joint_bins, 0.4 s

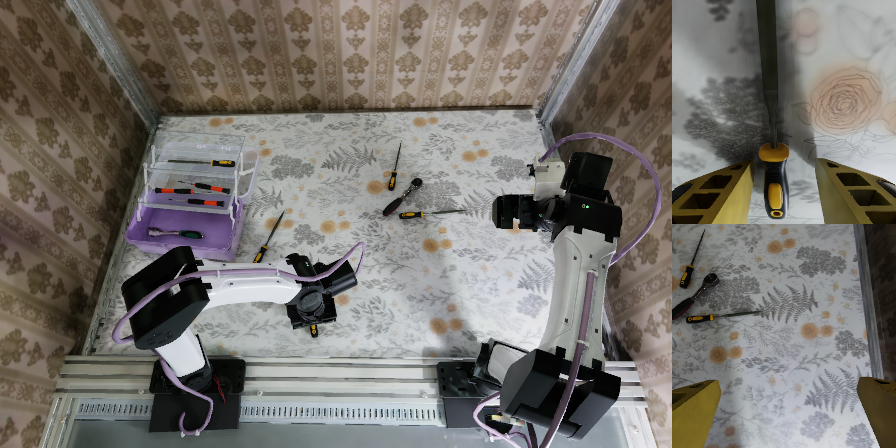R joints -22 66 66 -57 -11 -17, 281 -370 226, 57 -1 -82, 0 -100 1, 93. L joints -66 98 53 -44 0 -74, 127 60 12, 0 0 -100, 21 -98 0, 39. Camera -150 -38 954, 48 5 -87, 2 -100 -5

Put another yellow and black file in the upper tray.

128 128 128 128 128 128 255 127 128 129 128 127 127 0
